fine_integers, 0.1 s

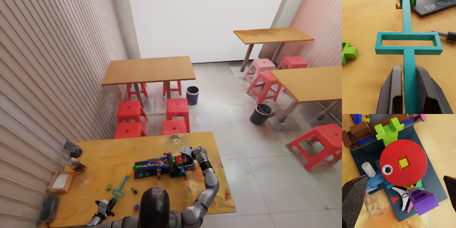R 372 -156 127, 22 53 -82, 94 -35 3, 82. L 168 310 47, 82 -38 -44, -42 -91 1, 12. Camera -74 -67 1085, 67 -2 -74, -6 -100 -3
37186,-15554,12685,-22245,-15625,-7307,8160,16838,30965,4663,24284,-5255,15132,1195

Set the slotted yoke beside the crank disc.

37182,-15565,12669,-22249,-15627,-7301,8220,16967,31150,4846,24278,-5236,15255,0
